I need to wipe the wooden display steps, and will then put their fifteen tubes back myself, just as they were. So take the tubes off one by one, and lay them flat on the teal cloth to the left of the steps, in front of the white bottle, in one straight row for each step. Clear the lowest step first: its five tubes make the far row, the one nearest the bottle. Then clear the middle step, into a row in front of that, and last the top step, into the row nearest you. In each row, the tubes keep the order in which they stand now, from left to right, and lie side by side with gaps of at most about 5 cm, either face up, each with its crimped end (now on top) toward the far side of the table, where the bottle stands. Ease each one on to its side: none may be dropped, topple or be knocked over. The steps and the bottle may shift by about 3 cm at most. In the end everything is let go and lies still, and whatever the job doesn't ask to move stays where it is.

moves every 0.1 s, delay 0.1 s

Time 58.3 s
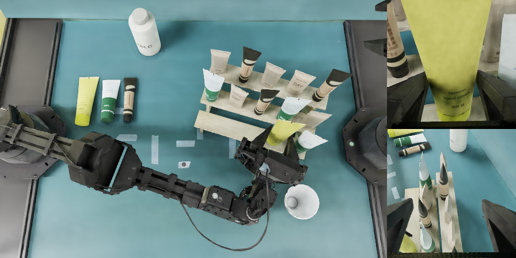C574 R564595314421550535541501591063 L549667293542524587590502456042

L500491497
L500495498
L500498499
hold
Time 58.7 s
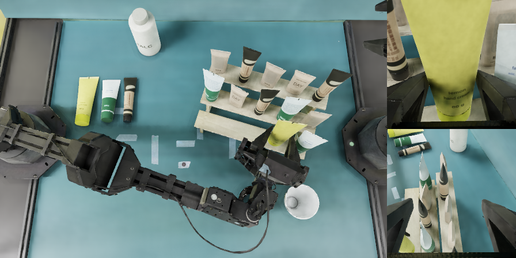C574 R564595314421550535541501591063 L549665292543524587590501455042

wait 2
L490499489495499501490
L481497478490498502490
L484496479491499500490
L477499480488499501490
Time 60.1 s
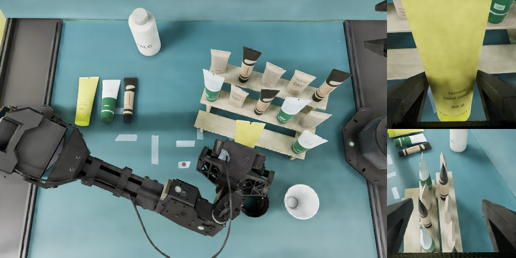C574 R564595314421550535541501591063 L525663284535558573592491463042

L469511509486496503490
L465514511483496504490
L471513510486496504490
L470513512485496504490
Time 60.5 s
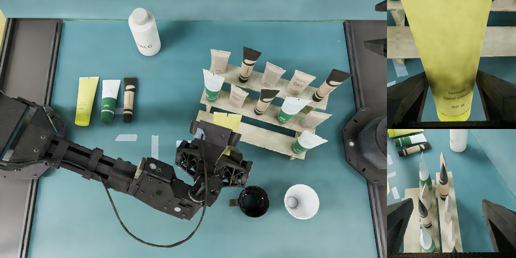C574 R564595314421550535541501591063 L514664286532572562593487467042

L465516512483496505490
L471515511486496504490
L470517513486496505490
L466520513483496506490
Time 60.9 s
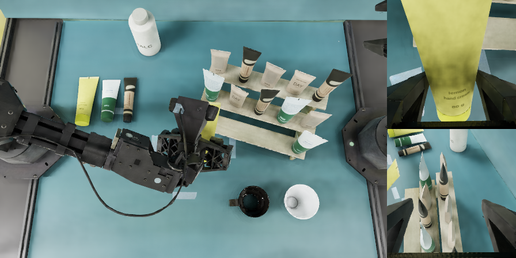C574 R564595314421550535541501591063 L503665290528582550595485473042

L472517511486496504490
L471517514485496504490
L467520514483496505490
L472519512485496505490
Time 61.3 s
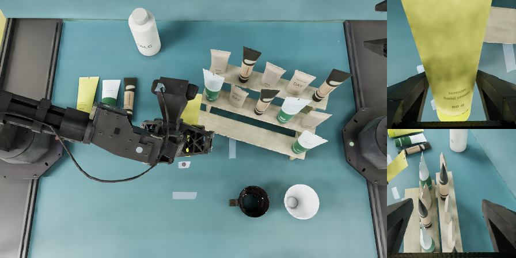C574 R564595314421550535541501591063 L493668294524590535596483478042

L472520515485495505490
L469523514482496506490
L474521512485496505490
L474522515484494505490
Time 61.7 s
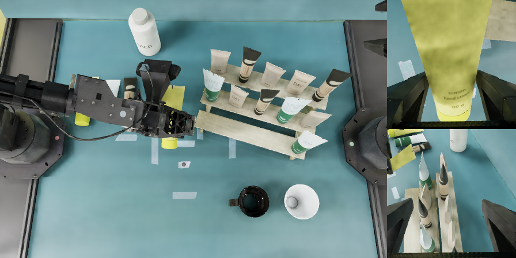C574 R564595314421550535541501591063 L483671300520596519597484483042

L471524515482495506490
L475523514485495506490
L476524517484493506490
L475527517481494506490
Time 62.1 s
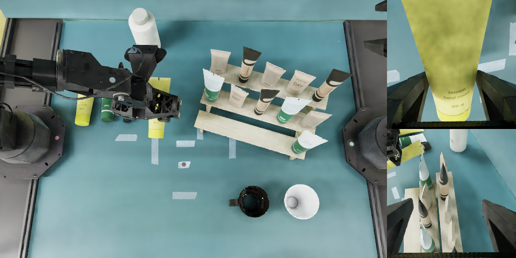C574 R564595314421550535541501591063 L474675306515599503598485488042

L478525514484494505490
L482528516484493505490
L485531514483495506490
L485533514483494507490
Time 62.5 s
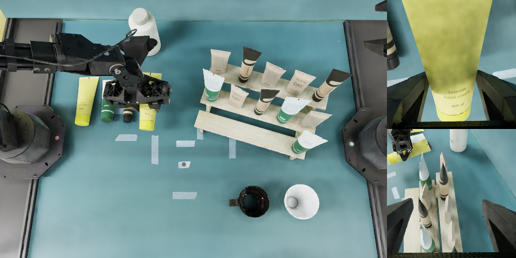C574 R564595314421550535541501591063 L468679312513598488599486492042

L489526509488494506490
L496524505491495504490
L500524503492497504490
L501524504492497504490
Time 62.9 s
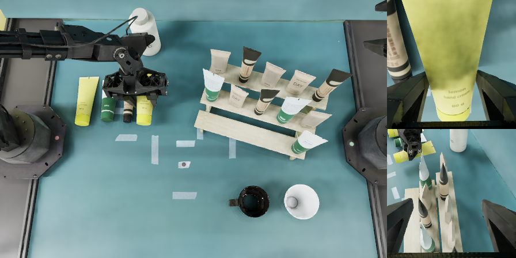C574 R564595314421550535541501591063 L465685316511597478599488496042

L503522505494496503490
L503520504494496503490
L503519503495497503490
L503518504495497503490
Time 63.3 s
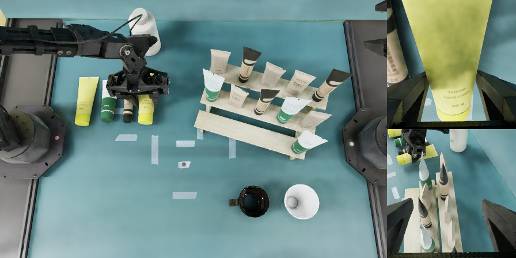C574 R564595314421550535541501591063 L465689318509596474599490497042

L503518504495497502490
L503517503495497502490
L502515502496497502490
L501512500496497502490
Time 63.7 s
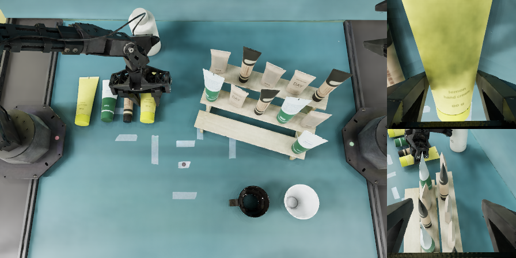C574 R564595314421550535541501591063 L466691319509596472599490497042

L500511499496497502490
L500511499496497502490
L500511499497497503490
L500508500498497502490
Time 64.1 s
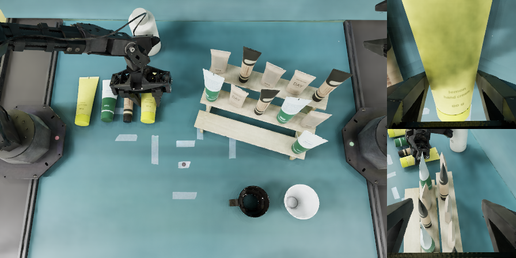C574 R564595314421550535541501591063 L466693320508595470600491498042

L501505500
L500503500
hold
hold
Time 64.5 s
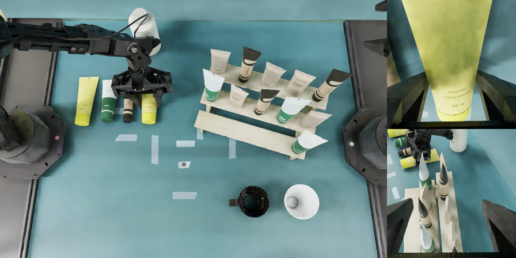C574 R564595314421550535541501591063 L466694319508595469600492500042

hold
hold
L500500500500500500520
L500500500500500500520
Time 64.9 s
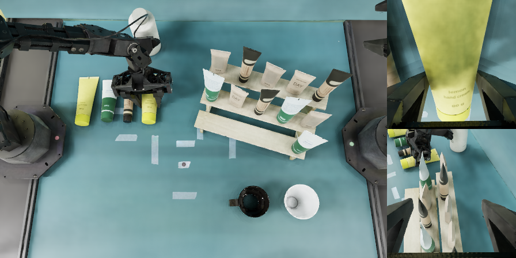C574 R564595314421550535541501591063 L466694320508595469600492500044

L500500499500501500514
hold
L498501499
L498501499
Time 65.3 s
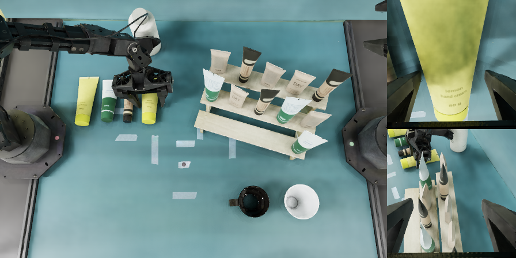C574 R564595314421550535541501591063 L467693320509595469600491501060

L498501499
L501494502
L503487504
L509472504504502498500
L514458505509503495500
L525459496514505493500
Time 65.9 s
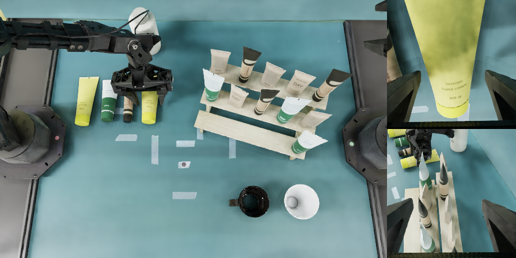C574 R564595314421550535541501591063 L467689321507596471600492499060

L533468487516507492500
L531478485514506492500
L533481484514506492500
L536481484516506491500
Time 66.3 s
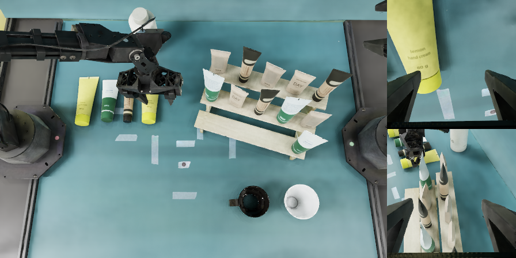C574 R564595314421550535541501591063 L475681317511599487599488490060

L533482485513506492500
L534482482514508492500
L536483483515507492500
L532487484513506493500
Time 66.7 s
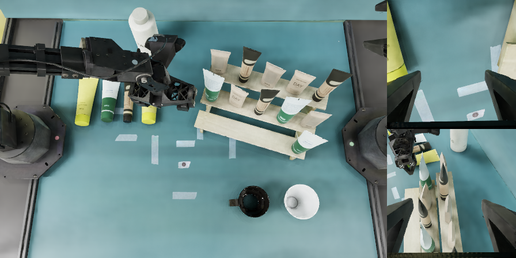C574 R564595314421550535541501591063 L485677312518598503597483481060

L533488482514507493500
L536487482515507492500
L532488484513507493500
L534488481514508493500
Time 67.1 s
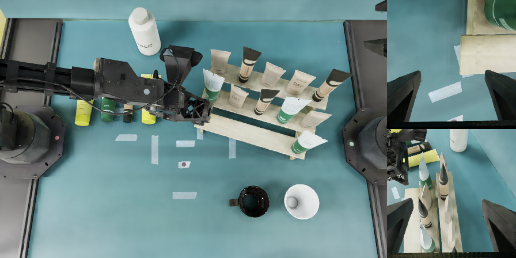C574 R564595314421550535541501591063 L495674306525595518594481472060

L536488481515508493500
L532488483513506493500
L533487481514507493500
L536487481515507493500
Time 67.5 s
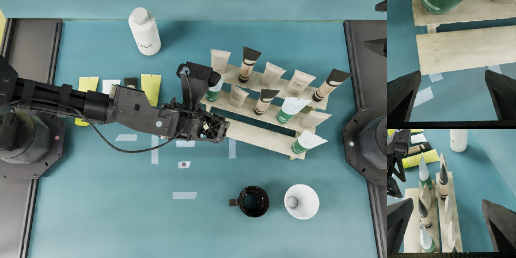C574 R564595314421550535541501591063 L506672300533589531590480461060

L531488484513506494500
L532487481513507493500
L536485481515507492500
L531487483513506493500
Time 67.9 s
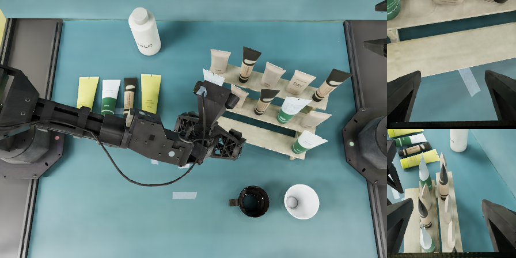C574 R564595314421550535541501591063 L518670295542579544585483451060

L532485481514507493500
L536485480515508492500
L532485483513506493500
L533485481514506492500
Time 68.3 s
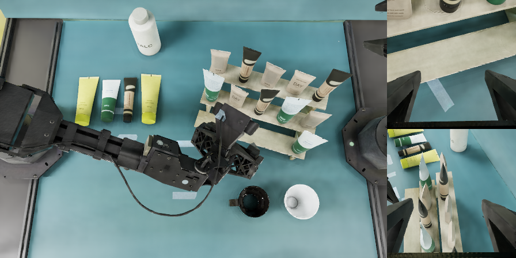C574 R564595314421550535541501591063 L527669289549570552581487442060

L536483481515507492500
L531484483513506493500
L532484482513506492500
L534483482514507492500
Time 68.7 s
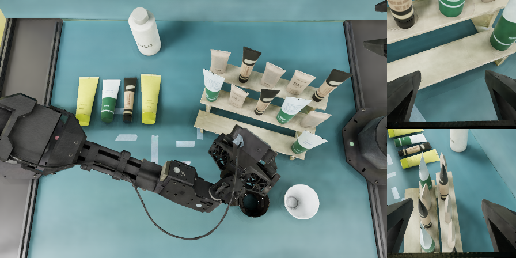C574 R564595314421550535541501591063 L538668284557557559576492435060

L531484484513506492500
L529484487512506492500
L526485491511505493500
L522485494510505494500
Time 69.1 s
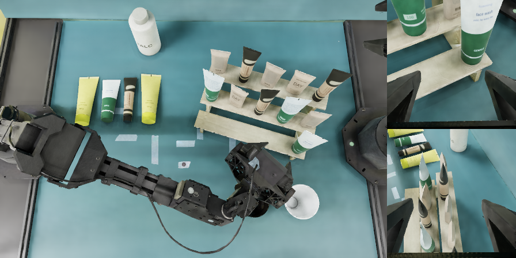C574 R564595314421550535541501591063 L548668280564544563571498429060

L518484495509504494500
L514484493506503494500
L511485497503502496500
L510485499501501496500
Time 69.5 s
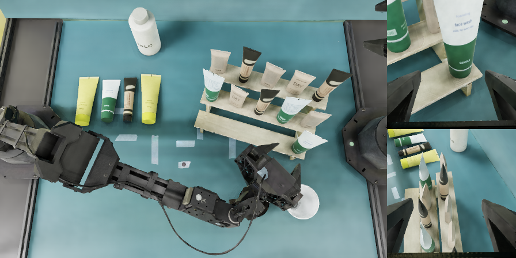C574 R564595314421550535541501591063 L553668279568536564568503427060

L509485500500501497500
L509486502500501497500
L509487505500500497500
L507487506500499497500
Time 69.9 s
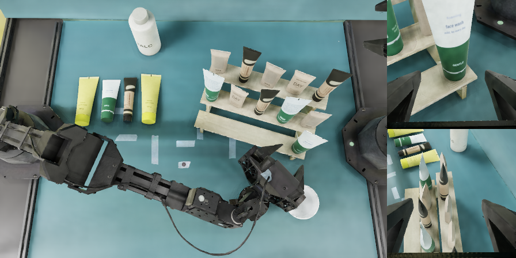C574 R564595314421550535541501591063 L555669279569536563567503426060

L505486504500499497500
L503485502499500497500
L503483501499500497500
L503483501499500497500
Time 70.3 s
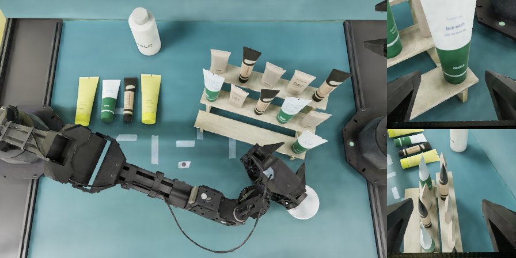C574 R564595314421550535541501591063 L556670280569535564567504426060

L503483502499499497500
L502484502500499497500
L501486501
L501488500
L501490499
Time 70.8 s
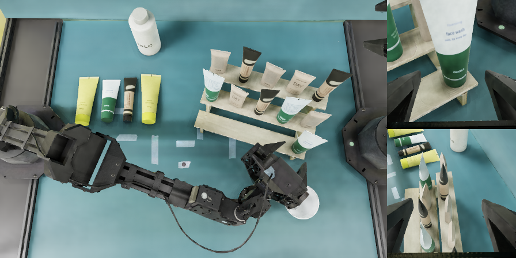C574 R564595314421550535541501591063 L556668280569535564567503426060

L501491499
L500495499
L500497499
hold
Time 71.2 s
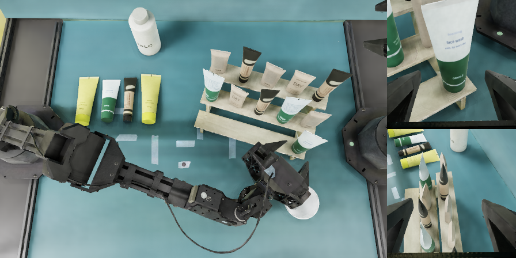C574 R564595314421550535541501591063 L556666280569534564567502426060

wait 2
L506504505
L511509511
L512514515
L510523516
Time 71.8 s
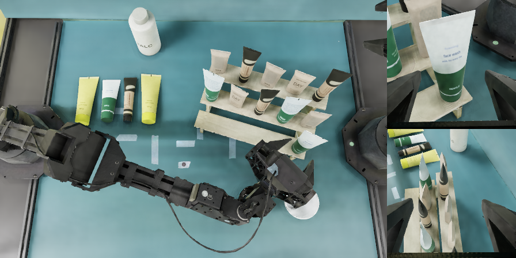C574 R564595314421550535541501591063 L559663281570532564567500426060

L509524514
L508523509
L506522507
L505521505
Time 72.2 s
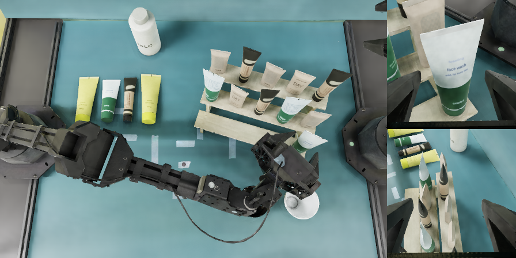C574 R564595314421550535541501591063 L562665285570532564568500426060

L505521506
L506520507
L506521507
L504520505
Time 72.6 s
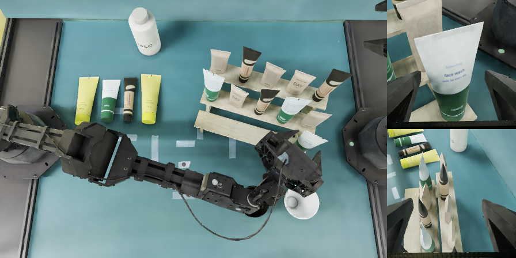C574 R564595314421550535541501591063 L564666287570532564567500426060

L501519504
L500518502
L500518501
L499517502
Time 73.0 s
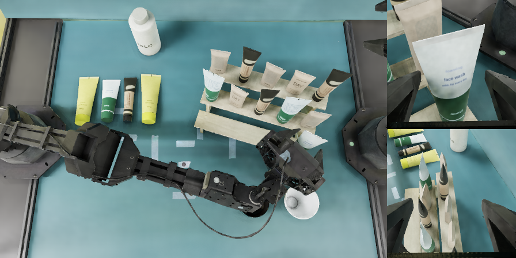C574 R564595314421550535541501591063 L565666287570532564568500426060

L499518502
L499515502
L499511502
L499507501
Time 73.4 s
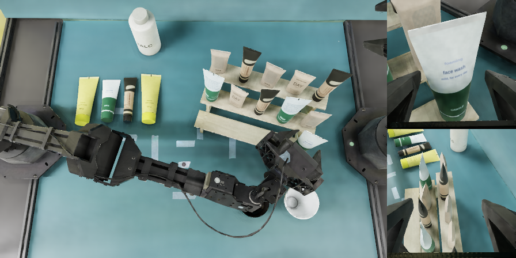C574 R564595314421550535541501591063 L565669287569533564567501426060

L499504501
L499502500
hold
hold
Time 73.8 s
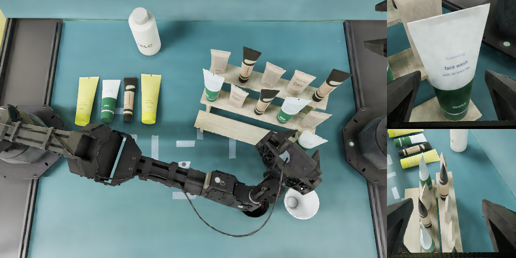C574 R564595314421550535541501591063 L565670288569534564568502426060

hold
hold
L500499500500500499465
L501499500499500499465
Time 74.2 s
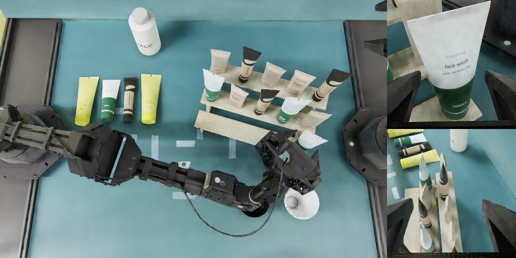C574 R564595314421550535541501591063 L565671288569534564568502426054

L501498500500500500478
L500498500500499500490
L500498500500499499490
L501498500500500499490
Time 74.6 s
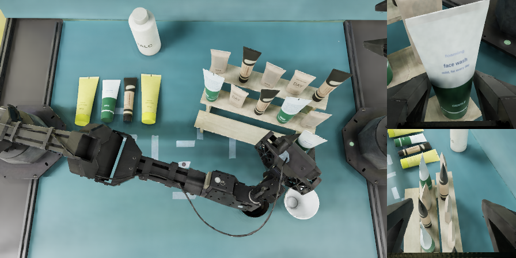C574 R564595314421550535541501591063 L565671288569534564568502427036

L499486497
L496474495
L497475495
L498477496
L499483495
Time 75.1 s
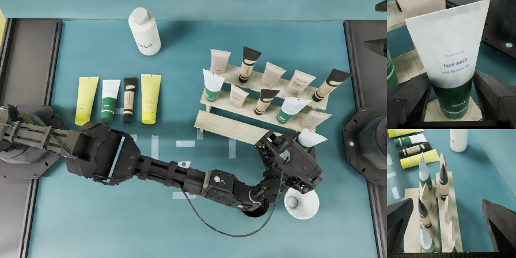C574 R564595314421550535541501591063 L564669288568534565568502427036

L499484495
L499485495
L499485495
L500488496
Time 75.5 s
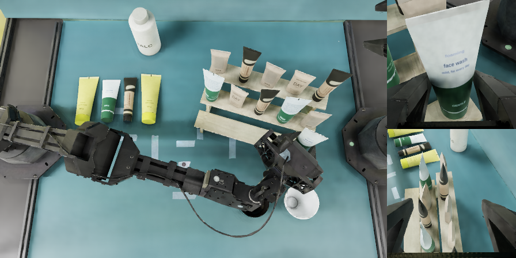C574 R564595314421550535541501591063 L564667288568534565568502427036

L500493497
L500497498
L500497500
hold
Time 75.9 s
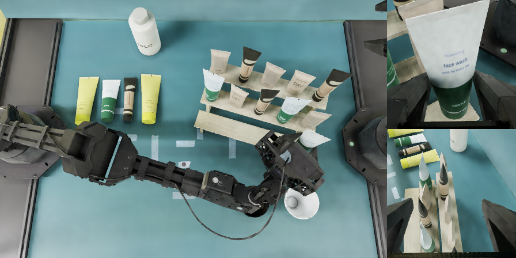C574 R564595314421550535541501591063 L564665287569533564568502426036

hold
hold
hold
L490499489495498502490
L479497478490496504490
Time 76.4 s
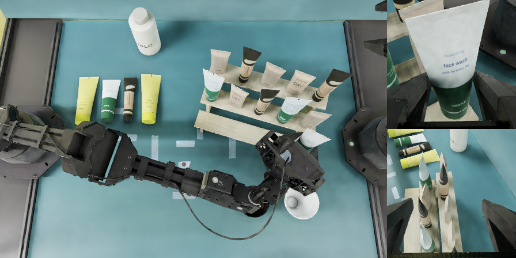C574 R564595314421550535541501591063 L563665287569534564568501427036

L481496479492497503490
L475497480489497504490
L468501485486495505490
L471501492487495505490
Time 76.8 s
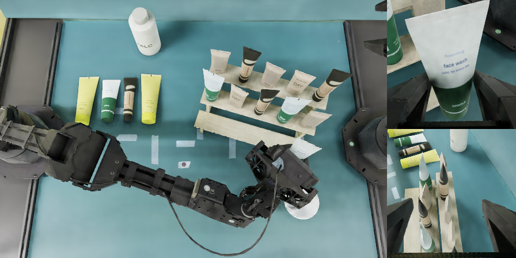C574 R564595314421550535541501591063 L556663279564545562571496429036

L469502496487494505490
L463506499485494506490
L468506498487495506490
L467506501487495506490
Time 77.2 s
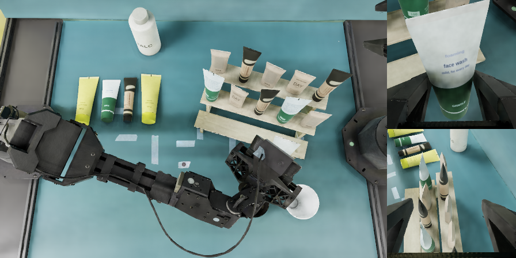C574 R564595314421550535541501591063 L544662278557559557576489436036

L463510504485494507490
L468510506487495505490
L469510511486494505490
L465513514485493507490
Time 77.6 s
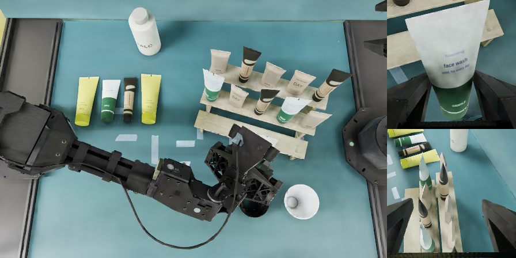C574 R564595314421550535541501591063 L532663278551571549579483442036

L470513514487494506490
L470514515487493506490
L466517515485493507490
L470516514487494507490
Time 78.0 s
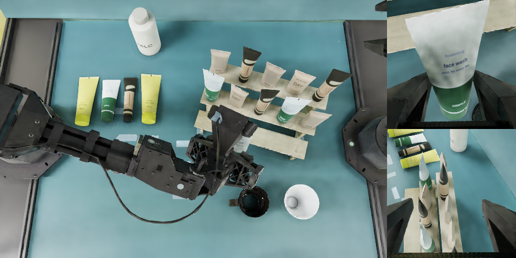C574 R564595314421550535541501591063 L521664281544581539584479451036

L470517517487494507490
L467518518485494508490
L472518516487495507490
L472519519486494507490
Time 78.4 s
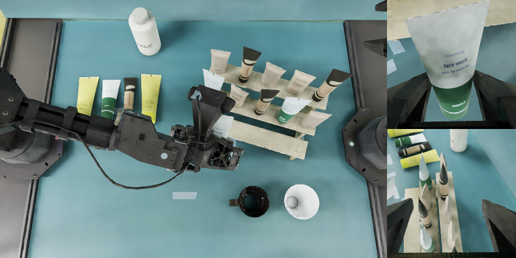C574 R564595314421550535541501591063 L510666286536589528588477459036

L468521519484494508490
L473520517486494507490
L473521520486493508490
L470524520485493509490
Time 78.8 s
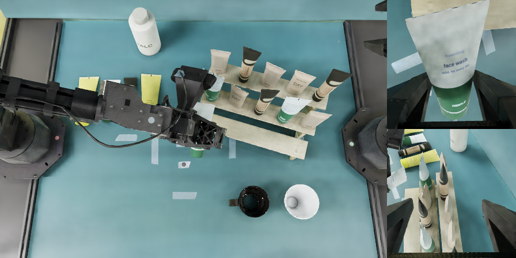C574 R564595314421550535541501591063 L500669293529595513592477469036

L475522518486493508490
L475523521485492507490
L473526522484493508490
L477524520486493508490
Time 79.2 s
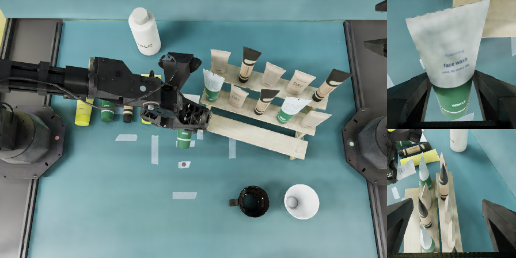C574 R564595314421550535541501591063 L492672299523597500595478476036

L478526522485492508490
L478529523483493509490
L480528520485493509490
L484534523484492510490
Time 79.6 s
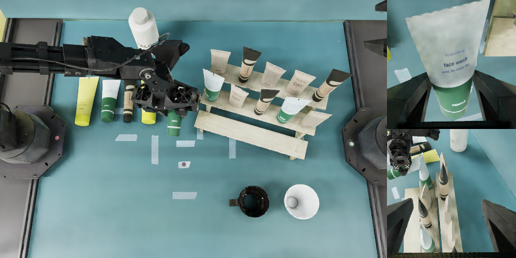C574 R564595314421550535541501591063 L485676308518597486597480485036

L488536521484493510490
L490535520484493509490
L495525513489494506490
L501524510492496505490
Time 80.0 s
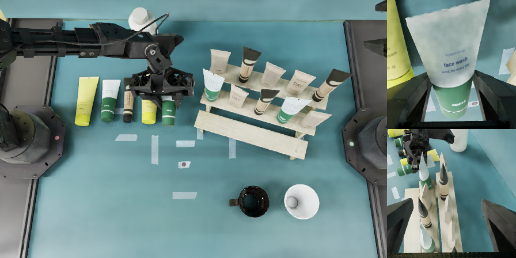C574 R564595314421550535541501591063 L481684315512595472599486493036

L504524507493497504490
L504524507493497504490
L503522508494496504490
L502521507495497504490
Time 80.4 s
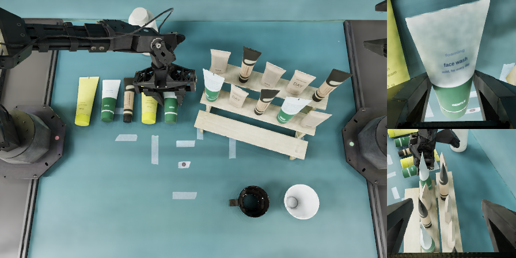C574 R564595314421550535541501591063 L482687318510594468599487496036

L502520505495497504490
L502520505495497504490
L502519505495497503490
L502519505495498503490
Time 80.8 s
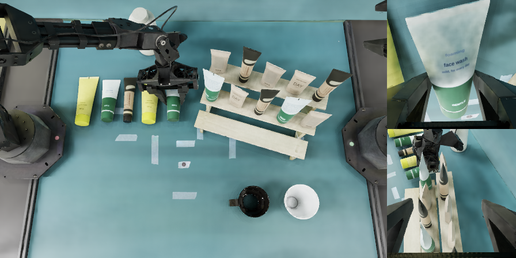C574 R564595314421550535541501591063 L484690320510593466599489497036

L500517503496498503490
L499515501496498503490
L499513500497498503490
L499513499497498503490
